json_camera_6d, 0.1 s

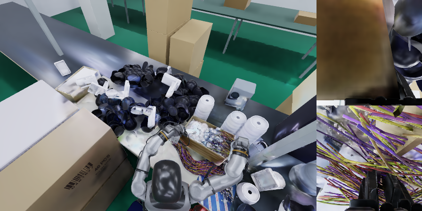R 462 263 866, 25 36 90, -88 -30 36, 7. L 177 163 974, 45 7 89, -78 -44 43, 8. Camera 1025, -1 -62 -78
{"right": {"position": [0.462, 0.263, 0.866], "rotation": [-0.402, 0.883, -0.241, -0.881, -0.302, 0.364], "gripper": 0.007}, "left": {"position": [0.177, 0.163, 0.974], "rotation": [-0.424, 0.894, 0.148, -0.784, -0.444, 0.433], "gripper": 0.008}}

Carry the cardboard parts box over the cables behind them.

{"right": {"position": [0.467, 0.244, 0.868], "rotation": [-0.381, 0.906, -0.187, -0.883, -0.296, 0.365], "gripper": 0.000}, "left": {"position": [0.178, 0.141, 0.965], "rotation": [-0.396, 0.896, 0.203, -0.800, -0.445, 0.402], "gripper": 0.000}}
